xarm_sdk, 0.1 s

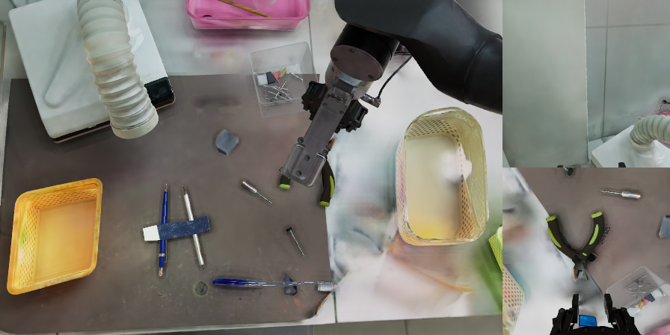R 437 -182 82, 0 0 -100, 51 86 0, 33. L 464 340 239, 93 -24 -29, -25 -97 0, 71. Camera 156 -12 856, 26 -7 -96, -5 -100 6
right.set_servo_cartesian([436.6, -182.0, 81.7, -179.8, 0.1, 149.3])
right.set_gripper_position(397)
left.set_servo_cartesian([464.4, 339.7, 239.3, 179.9, -73.1, -14.4])
left.set_gripper_position(850)

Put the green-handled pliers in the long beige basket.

right.set_servo_cartesian([430.0, -186.2, 71.9, -180.0, 0.2, 149.8])
right.set_gripper_position(405)
